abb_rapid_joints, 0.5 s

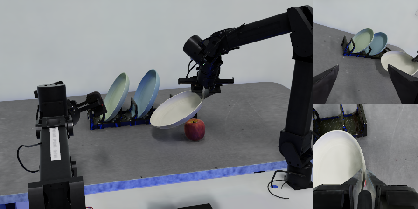R joints 34 87 68 -41 25 39, 348 -156 147, 59 -10 -80, -20 -98 -2, 5. L joints 2 5 12 -15 23 -18, 221 237 183, 91 -37 -16, -29 -88 39, 90. Camera -813 271 558, 92 -22 -34, -23 -97 0
T_ROB_R: MoveAbsJ [33.8,87.2,67.6,-40.8,24.8,39.5], vmax, fine, tool0;
T_ROB_R: g_MoveTo 5.4;
T_ROB_L: MoveAbsJ [1.8,5.5,11.7,-15.5,23.0,-18.4], vmax, fine, tool0;
T_ROB_L: g_MoveTo 90.2;

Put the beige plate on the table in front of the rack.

T_ROB_R: MoveAbsJ [41.3,85.5,54.8,-26.3,19.3,51.5], vmax, fine, tool0;
T_ROB_R: g_MoveTo 0.0;
